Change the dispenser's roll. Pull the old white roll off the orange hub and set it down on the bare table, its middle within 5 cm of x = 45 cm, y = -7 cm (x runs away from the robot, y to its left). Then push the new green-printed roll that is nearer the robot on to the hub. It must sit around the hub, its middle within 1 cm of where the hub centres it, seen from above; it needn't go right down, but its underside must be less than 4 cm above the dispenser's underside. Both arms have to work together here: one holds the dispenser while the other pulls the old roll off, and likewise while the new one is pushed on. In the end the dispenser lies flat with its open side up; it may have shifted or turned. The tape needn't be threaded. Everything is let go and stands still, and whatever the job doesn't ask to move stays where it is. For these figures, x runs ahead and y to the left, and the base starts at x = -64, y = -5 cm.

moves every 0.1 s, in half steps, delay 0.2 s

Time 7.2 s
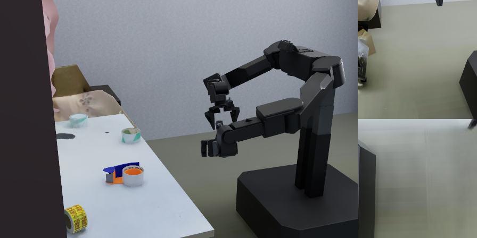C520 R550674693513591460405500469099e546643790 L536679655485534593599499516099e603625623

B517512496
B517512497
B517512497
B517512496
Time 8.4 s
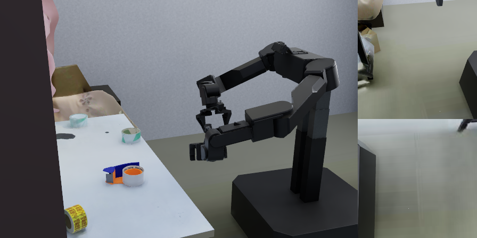C520 R539674684513591460404500471099e537643781 L524679647487534593599499514099e591625612

B516511497
B516512497
B516512496
B517512496
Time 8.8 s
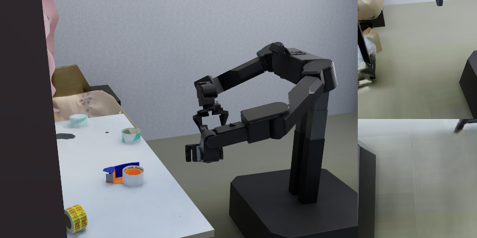C520 R536674681512591460404500472099e534643778 L520679644488534593599499513099e587625609

B517512496
B517512496
B517512496
B517512496
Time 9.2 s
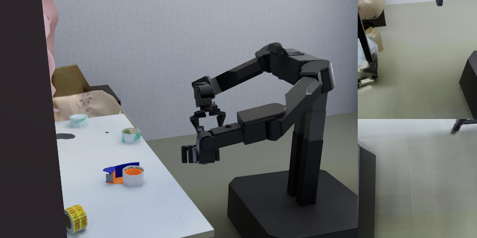C520 R532674678512591459404500472099e531643775 L517679641489534593599499512099e583625606

B517512496
B517512496
B517512496
B517512497
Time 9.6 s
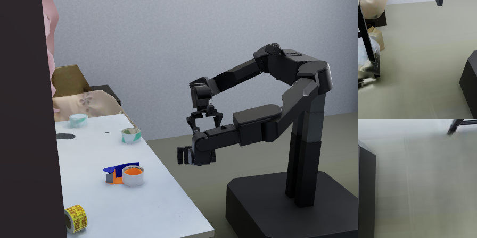C520 R528674675512591459404500473099e528643772 L513679638490534593599499512099e578625602

B517512497
B516512496
B516512496
B516512496
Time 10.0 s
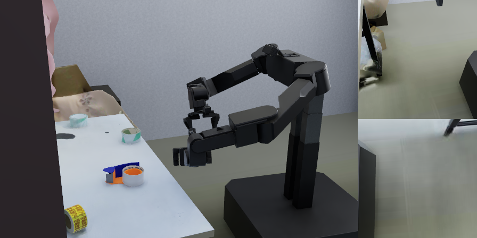C520 R525674673511591459404500474099e526643769 L509679636490534593599499511099e575625600

B517512496
B517512496
B517512496
B517512496
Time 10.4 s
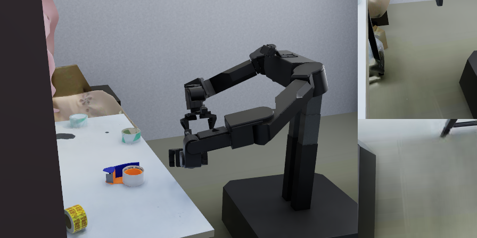C520 R521674670511591459403500474099e522643766 L505679633491534593599499510099e570625596

B517512496
B517512496
B517512497
B517512497
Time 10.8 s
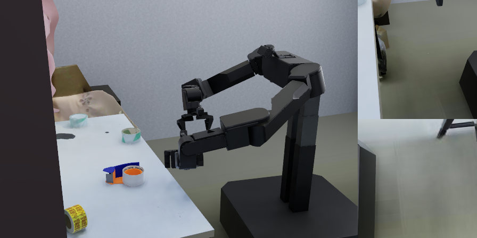C520 R517674667511591459403500475099e519643764 L501679630492534594600499509099e566625593

B517512496
B516512496
B516512496
B516512496
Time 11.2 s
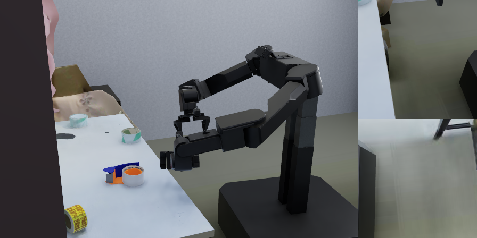C520 R514674664511591459403500476099e516643761 L497679627492534594600499509099e562625590

B517512496
B517512496
B517512496
B517512496
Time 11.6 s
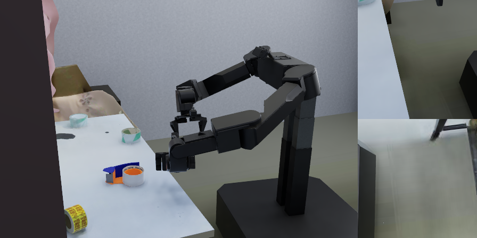C520 R510674661510591459403500477099e513643758 L493679625493534594600499508099e558625587

B517512496
B517512497
B517512497
B517512496
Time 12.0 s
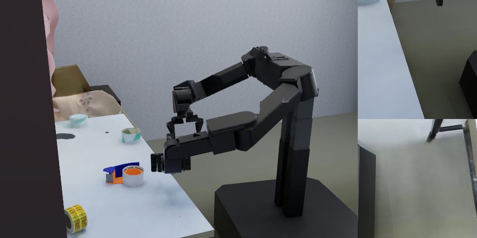C520 R506674659510591459403500477099e510643755 L489679622494534594600499507099e553625584

B516512496
B516512496
B516512496
B517512496
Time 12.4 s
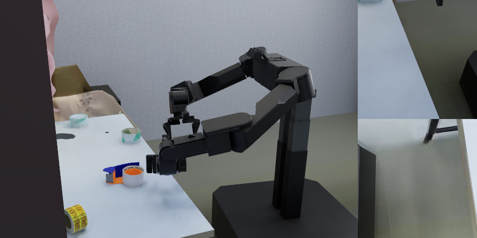C520 R503674656510591459402500478099e507643753 L485679620494534594600499507099e549625581

B517512496
B517511496
B517512496
B517512496
